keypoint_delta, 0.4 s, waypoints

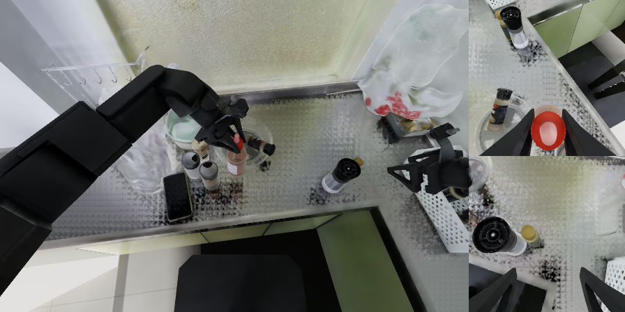R 423 468 236, -28 77 57, 91 2 42, 70. L 9 421 269, 65 70 -30, -42 0 -91, 30. Base. Camera 639, 0 87 49, 100 0 0

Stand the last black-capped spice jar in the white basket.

R454507517486494490487495507 L500497503511503529486503475
